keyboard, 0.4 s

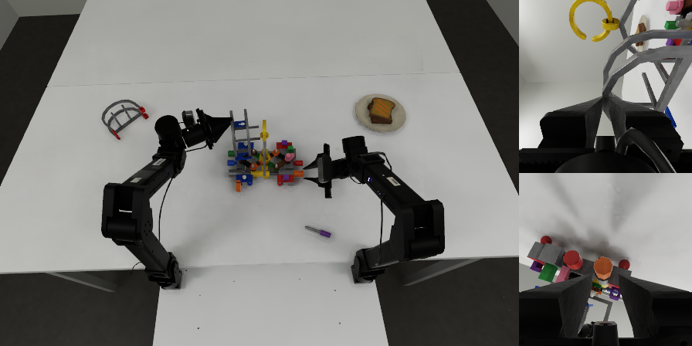R 137 861 476, -77 60 21, -2 31 -95, 30. L -108 708 576, 90 -1 44, 1 100 1, 8. Camera 908, -2 87 49, 100 2 0

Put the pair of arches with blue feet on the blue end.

R> a1 x1 L> f8 s23 e3 x8
